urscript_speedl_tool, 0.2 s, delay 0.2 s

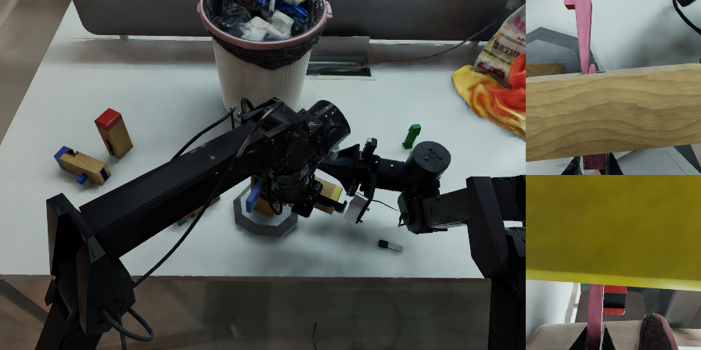R 116 593 458, -98 -3 18, 2 -100 -1, 7. L 61 583 360, 13 96 23, 89 -1 -46, 12. Camera 716, 2 81 58, 100 -2 0

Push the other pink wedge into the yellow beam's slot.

speedl(in_tool([0.003, 0.001, 0.003, 0.00, 0.00, 0.00]), a=5) # right
rq_move(255) # right
speedl(in_tool([0.000, 0.000, 0.000, 0.00, 0.00, 0.00]), a=5) # left
rq_move(255) # left
